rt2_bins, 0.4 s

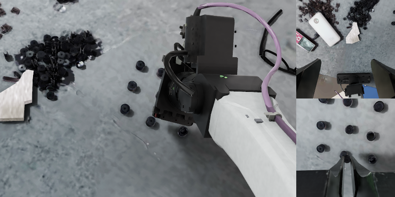R 316 -63 52, 46 16 -87, 14 -98 -11, 11. L 282 221 304, 47 -1 -88, -3 -100 0, 87. Camera -1 19 677, 46 -7 -89, 25 -94 21

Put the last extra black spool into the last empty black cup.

0 143 117 127 147 138 76 243 128 128 128 128 128 128 0
